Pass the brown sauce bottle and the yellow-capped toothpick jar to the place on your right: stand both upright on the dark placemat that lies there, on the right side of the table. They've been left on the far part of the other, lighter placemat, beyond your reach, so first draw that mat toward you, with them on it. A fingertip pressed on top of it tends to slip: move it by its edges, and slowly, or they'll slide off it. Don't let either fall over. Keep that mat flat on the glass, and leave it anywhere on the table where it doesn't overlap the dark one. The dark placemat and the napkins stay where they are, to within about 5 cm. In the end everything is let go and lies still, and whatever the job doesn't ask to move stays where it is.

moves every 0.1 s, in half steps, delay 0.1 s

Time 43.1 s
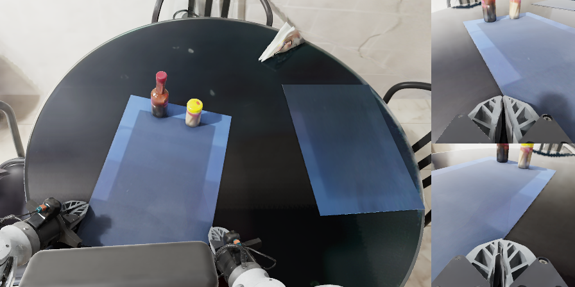C556 R528717331468552579592497540000e543655206 L453717343547553571582503443000e430668219

R482514475492496505500 L514514475494504497500
R482514477494496504500 L516514477494504497500
R482516481494496502500 L516514479494504497500
R485516483494496502500 L516514481494506497500
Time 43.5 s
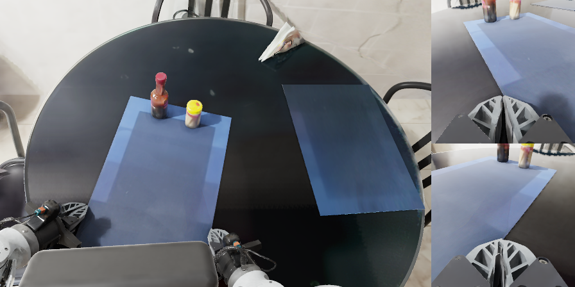C556 R527717330467552579592497540000e543655206 L452717342547553571582503443000e430667218

R485514483494496502500 L516514481494506497500
R485514483494496504500 L516514481494504497500
R485516483494496504500 L517514483494504498500
R485516483494496502500 L517514483494504498500
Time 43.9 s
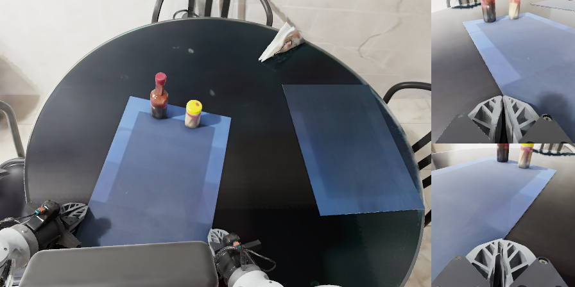C556 R527717330467552579592497540000e543655206 L452717342547553570582503443000e429667218

R485514483494496502500 L517514483496504496500
R485514483494496502500 L517514483496504496500
R485516483494496502500 L517514483494504497500
R485516483494496502500 L517514483494504497500
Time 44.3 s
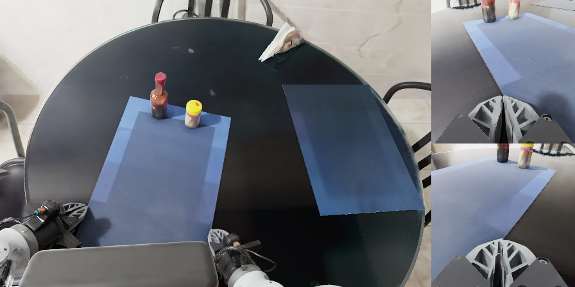C556 R527717330467552579592497540000e544655206 L452717342548553570582503442000e429667218

R485514483494496502500 L517514483494504497500
R495506488494496502500 L507506487494504497500
R505498492494496502500 L498496494494504497500
R504476504496498502540 L494476497
R503454518500500502540 L490456499
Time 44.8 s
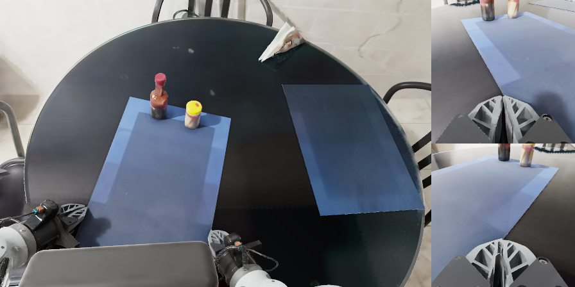C556 R528716330466554577591500541009e544656207 L452716341550554568581499441000e428667218

R497454542502500502540 L480440504
R497468560504500500540 L470438502
R494478571506500500537 L468440505
R490486569504500502523 L468442505
